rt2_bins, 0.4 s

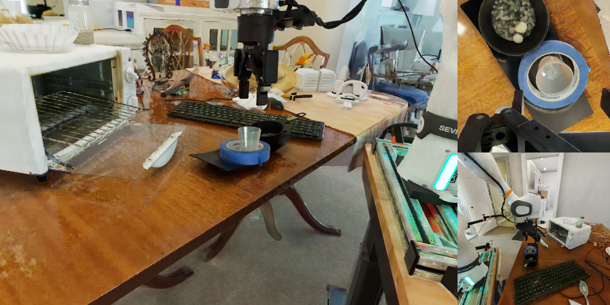R 390 52 135, -7 9 -99, -64 76 11, 77. Camera 255 670 307, 25 -87 -42, -95 -31 6

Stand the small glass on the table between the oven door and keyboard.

0 126 134 91 129 129 128 45
